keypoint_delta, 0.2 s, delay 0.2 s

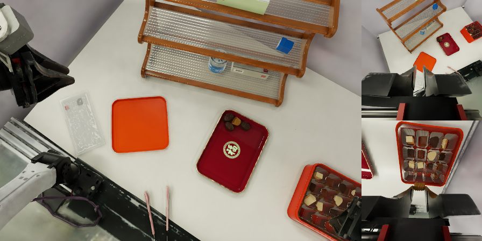R 414 631 -91, 13 93 33, 92 1 -40, 31. L -210 390 199, 73 48 49, 56 -1 -83, 20. Camera 762, 1 96 27, 100 -1 0

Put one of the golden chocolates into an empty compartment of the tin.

R525536482518499497503498494 L500500500497500504503500496
